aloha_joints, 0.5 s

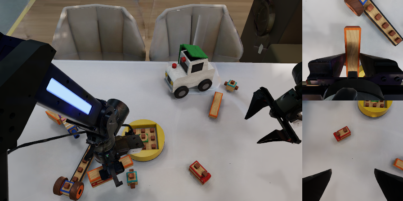R joints -23 117 70 -53 -27 62, 313 -294 175, -1 50 -87, 100 3 0, 77. L joints -29 122 56 -24 -2 43, 280 115 92, -1 2 -100, 94 33 0, 31. Camera 5 27 702, 64 -7 -76, -11 -99 0
[-0.512, 2.122, 0.983, -0.425, -0.030, 0.758, 0.37, -0.408, 2.036, 1.218, -0.925, -0.478, 1.086, 0.92]

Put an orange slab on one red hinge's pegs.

[-0.542, 2.144, 0.948, -0.361, -0.025, 1.033, 0.00, -0.408, 2.036, 1.218, -0.925, -0.478, 1.086, 0.93]
